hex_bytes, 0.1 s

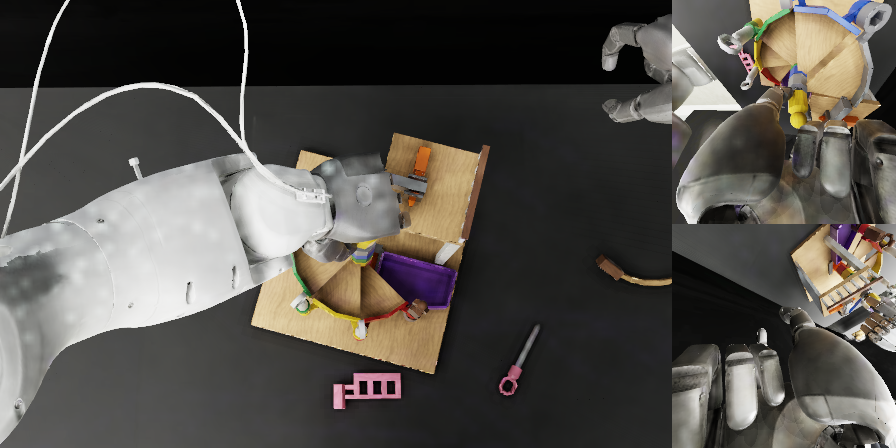R 308 780 317, -26 97 2, -8 0 -100, 37, tips -51 -71 197, -48 -117 197, -26 -77 96, -8 -80 90, 10 -86 79. L 31 825 157, 1 100 1, 81 -2 58, 24, tips -46 79 193, -45 111 193, -25 79 99, -6 81 93, 14 87 84. Camera 1030, 0 98 20, 100 0 0

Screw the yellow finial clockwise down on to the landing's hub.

80080080080080080099B8008008008008008008008008008008008008008008007FD7FF7EC8017F899FFFF800800800800800800800800800800800800800800800
